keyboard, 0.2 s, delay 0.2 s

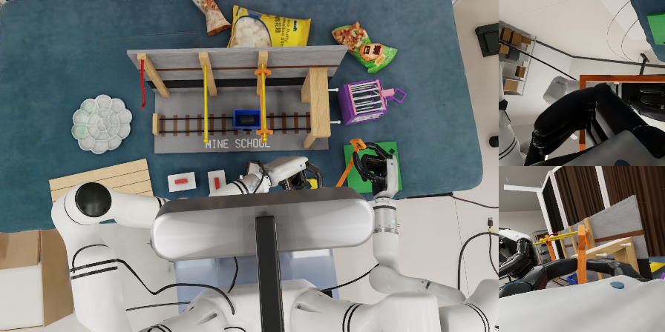R 257 948 184, -76 -26 59, 54 26 80, 9, tips 3 104 111, -13 116 144, -18 70 92, -34 75 80, -51 77 69. L 157 932 74, 76 26 -59, 54 25 80, 28, tips -1 97 118, 17 124 146, 20 69 88, 37 74 78, 53 78 69. Camera 1127, 0 99 15, 100 0 0

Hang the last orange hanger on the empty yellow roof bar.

R> x9 L> d8 f2 s6 z6
